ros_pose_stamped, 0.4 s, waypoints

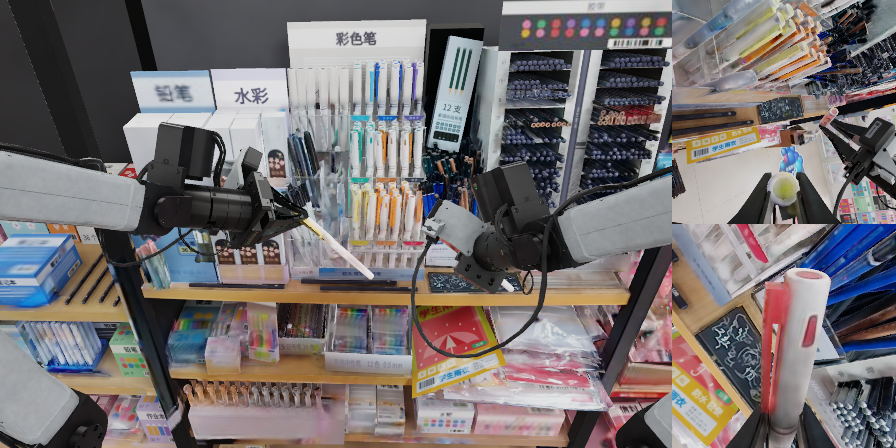R 347 -179 106, 75 11 -65, 60 -50 62, 16. L 331 90 188, 49 -77 -42, -19 -56 81, 12. Camera -251 -6 570, 83 5 -56, 5 -100 -3
right_pose: {position: {x: 0.3472, y: -0.1790, z: 0.1060}, orientation: {x: 0.777, y: 0.470, z: 0.386, w: 0.165}}
right_gripper: {position: 0.0162}
left_pose: {position: {x: 0.3310, y: 0.0898, z: 0.1880}, orientation: {x: 0.841, y: 0.037, z: 0.268, w: 0.469}}
left_gripper: {position: 0.0119}

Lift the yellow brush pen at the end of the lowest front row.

right_pose: {position: {x: 0.3558, y: -0.1857, z: 0.1036}, orientation: {x: 0.708, y: 0.588, z: 0.311, w: 0.236}}
right_gripper: {position: 0.0091}
left_pose: {position: {x: 0.3211, y: 0.0992, z: 0.1829}, orientation: {x: 0.752, y: 0.182, z: 0.253, w: 0.580}}
left_gripper: {position: 0.0049}
